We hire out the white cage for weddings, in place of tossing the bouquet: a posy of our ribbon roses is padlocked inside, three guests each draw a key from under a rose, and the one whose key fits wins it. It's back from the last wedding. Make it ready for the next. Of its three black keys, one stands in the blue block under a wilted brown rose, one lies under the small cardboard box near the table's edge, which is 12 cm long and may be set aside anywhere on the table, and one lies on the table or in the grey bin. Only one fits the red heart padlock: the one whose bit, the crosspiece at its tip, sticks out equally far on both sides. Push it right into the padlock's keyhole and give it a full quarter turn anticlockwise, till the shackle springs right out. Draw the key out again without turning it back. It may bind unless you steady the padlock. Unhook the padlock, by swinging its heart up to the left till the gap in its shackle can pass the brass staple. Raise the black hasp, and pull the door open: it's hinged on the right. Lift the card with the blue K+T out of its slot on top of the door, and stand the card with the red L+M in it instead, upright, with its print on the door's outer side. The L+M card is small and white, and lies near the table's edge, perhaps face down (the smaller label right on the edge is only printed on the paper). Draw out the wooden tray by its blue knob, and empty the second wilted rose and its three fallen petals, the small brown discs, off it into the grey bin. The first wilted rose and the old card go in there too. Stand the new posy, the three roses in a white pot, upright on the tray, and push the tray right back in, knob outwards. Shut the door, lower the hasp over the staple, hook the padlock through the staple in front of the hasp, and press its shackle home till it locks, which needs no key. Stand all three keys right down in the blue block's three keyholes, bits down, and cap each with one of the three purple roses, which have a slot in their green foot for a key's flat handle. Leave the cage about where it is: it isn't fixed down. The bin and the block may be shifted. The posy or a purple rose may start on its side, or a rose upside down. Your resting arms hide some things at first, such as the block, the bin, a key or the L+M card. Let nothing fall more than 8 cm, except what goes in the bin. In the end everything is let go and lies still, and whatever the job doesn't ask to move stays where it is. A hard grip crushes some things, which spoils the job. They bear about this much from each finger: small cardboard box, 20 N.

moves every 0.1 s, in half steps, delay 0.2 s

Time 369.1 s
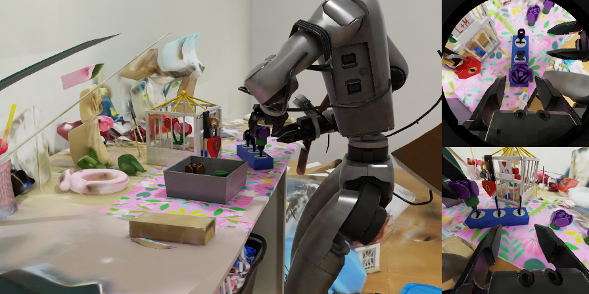C513 R535579600404524488488501599054e605536589 L526569570482577561596501527049e521528500

R482504584501544494500 L484458458539540501494
R488502558501530496500 L466482458547542508500
R491500541500520498500 L473494473550548511500
R495498524500512500500 L477512479541540511505
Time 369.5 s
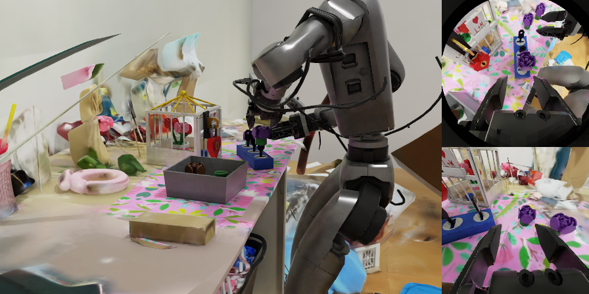C513 R531580616406529516517500599056e603538588 L524564560491569571599496516044e526520487

R495496513500506502500 L479522478533534511505
R496494509 L486522483522522507500
R497494507 L491518486513514505500
R497496507 L496508491507508503500
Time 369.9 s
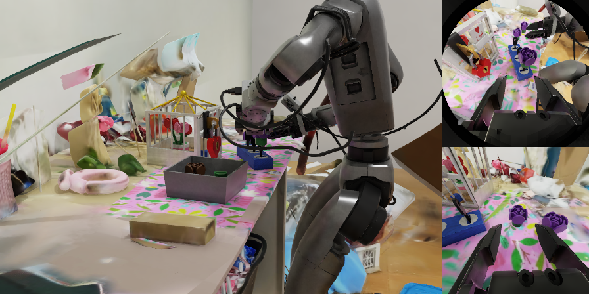C513 R531581619407531521522499597056e602539588 L520566556506551586600497494048e532518482

R497496507 L499502494
R497496507
R497494507
R497494505
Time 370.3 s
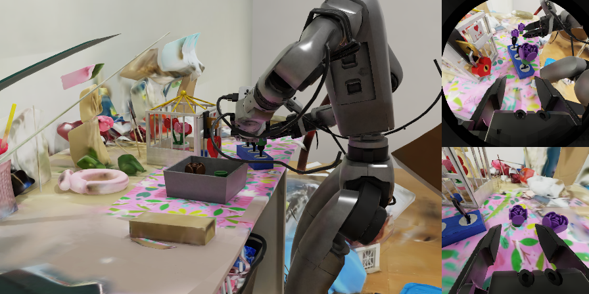C513 R531581619407531522522499597056e602539588 L519568555510547588599499490048e532520482

R499494504
R499494504
R498496502
R499496504
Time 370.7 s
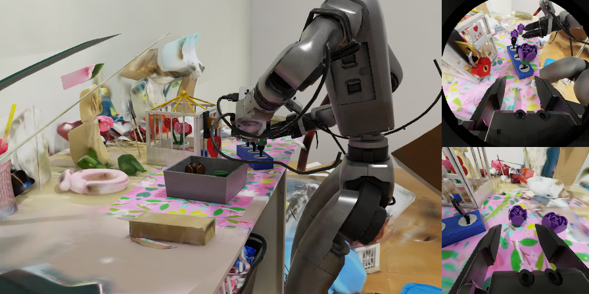C513 R531581619407530522523499597056e602539588 L520568555510547588599499489048e532520482

R499496504
R499496504
R499496504
R498496502
R498496502
R498496502
R498498502
R499498504
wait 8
R488504501
R476508503
R464516506
R460520505
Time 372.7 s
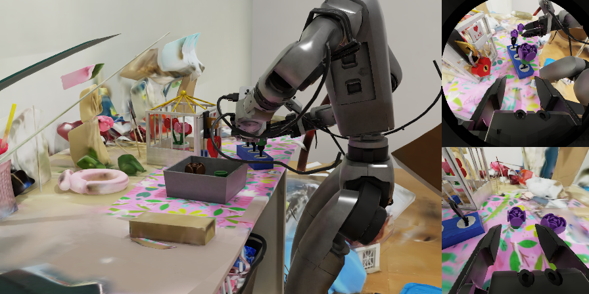C513 R529580620407529523524500597056e601539589 L520568555510547588599499489048e532520482

R466520506
R476518503
R484512502
R486508501
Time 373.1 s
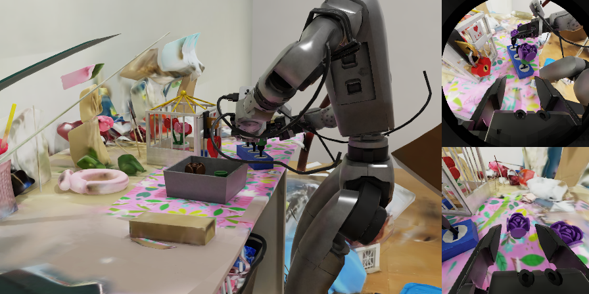C513 R523582621407529523524501597056e595542591 L520568555510547588599499489048e532520482

R492506500502498498494
R496504499502498498494
R500502498502498500488
R498500498502498500488
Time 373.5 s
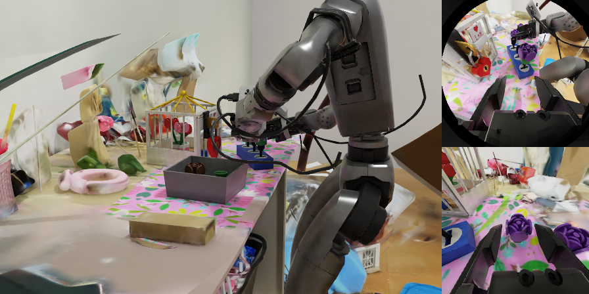C513 R521584622407530523524501597052e593543591 L520568555510547588599499489048e532520482

R498500498502498500488
R495498497502498500488
R497498497502498500488
R497498497502498500488
